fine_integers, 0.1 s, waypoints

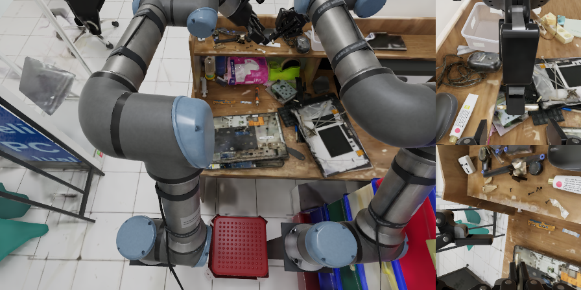R 670 -135 341, -10 69 -72, 11 -71 -69, 7. L 663 -101 352, 11 -70 -71, -99 -15 0, 66. Camera -44 33 908, 44 2 -90, 3 -100 -1
67035,-13530,34145,-23705,-1725,656,675,66346,-10122,35222,19109,-16397,7923,6600

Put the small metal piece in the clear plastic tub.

69571,-21158,34717,-24909,-1589,333,35,67490,-5446,35698,22294,-13639,7179,6562
